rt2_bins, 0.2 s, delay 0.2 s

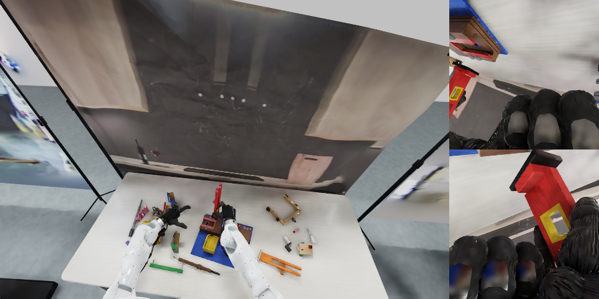R 571 20 127, 38 81 -45, -89 45 6, 43, tips -13 -113 187, -13 -171 185, -4 -125 121, 9 -127 110, 20 -126 100. L 522 217 90, 0 -84 -55, 100 0 -1, 94, tips -38 82 190, -36 203 190, 1 125 124, 13 124 111, 23 124 101. Camera -57 -39 1274, 71 3 -71, 5 -100 1

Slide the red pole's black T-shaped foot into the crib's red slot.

0 124 152 128 126 126 140 255 128 128 128 128 128 128 128 128 128 128 128 128 128 128 128 128 128 128 128 128 128 0 128 128 128 128 128 128 128 128 128 128 128 128 128 128 128
